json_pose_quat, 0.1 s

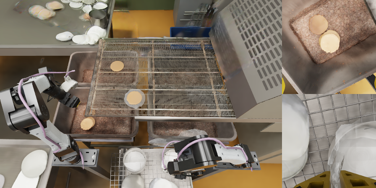R -21 -118 -194, 3 30 -95, 99 -11 0, 9. L 298 460 38, 23 -12 -97, -48 -88 0, 94. Camera -160 38 845, 52 3 -85, 2 -100 -2
{"right": {"position": [-0.021, -0.118, -0.194], "rotation": [0.102, -0.736, -0.660, -0.111], "gripper": 0.009}, "left": {"position": [0.298, 0.460, 0.038], "rotation": [0.032, 0.960, -0.248, 0.127], "gripper": 0.094}}

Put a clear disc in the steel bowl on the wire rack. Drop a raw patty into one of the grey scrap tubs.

{"right": {"position": [-0.014, -0.130, -0.220], "rotation": [0.090, -0.746, -0.651, -0.105], "gripper": 0.003}, "left": {"position": [0.299, 0.459, 0.039], "rotation": [0.035, 0.959, -0.251, 0.128]}}
